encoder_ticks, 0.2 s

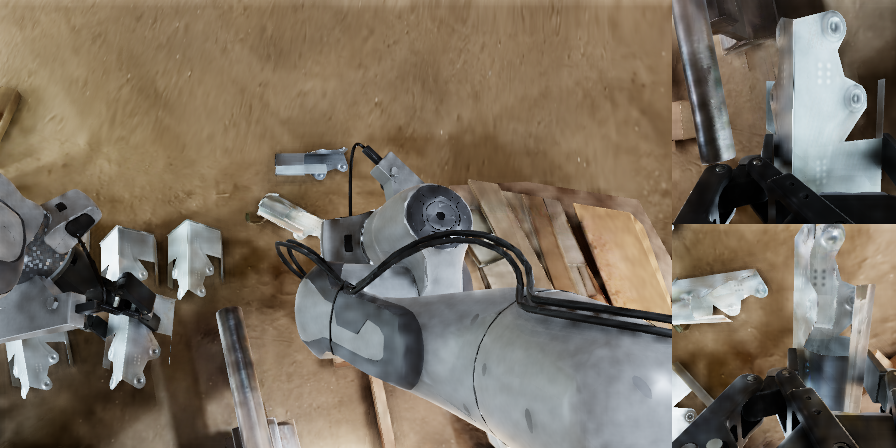R joints 65 14 -21 -138 36 167 -139, 431 52 105, 19 24 -95, -50 -81 -30, 47. L joints -4 -24 28 -162 -12 120 18, 271 340 158, -18 -43 -88, -19 90 -40, 77. Camera 86 30 975, 43 7 -90, 15 -99 0
2784,2203,1804,474,2452,3949,468,47,2007,1778,2366,210,1917,3414,2249,77

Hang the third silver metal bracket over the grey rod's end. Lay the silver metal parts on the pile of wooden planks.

2805,2132,1752,401,2393,3971,534,7,2016,1714,2343,197,1917,3391,2198,37
